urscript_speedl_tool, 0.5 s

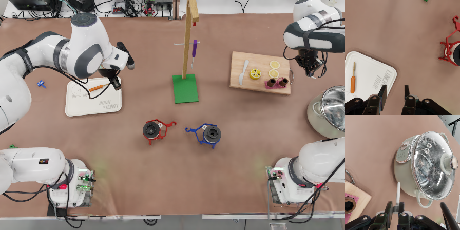R 638 842 527, 43 80 -42, 37 -58 -72, 12. L -254 780 436, 0 100 -1, 51 -1 -86, 28. Camera 1045, -1 93 36, 100 1 0

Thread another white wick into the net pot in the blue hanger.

speedl(in_tool([-0.114, 0.008, -0.035, 0.01, -0.11, -0.29]), a=5) # right
rq_move(254) # right
speedl(in_tool([0.000, 0.000, -0.001, 0.00, 0.00, 0.00]), a=5) # left
rq_move(171) # left
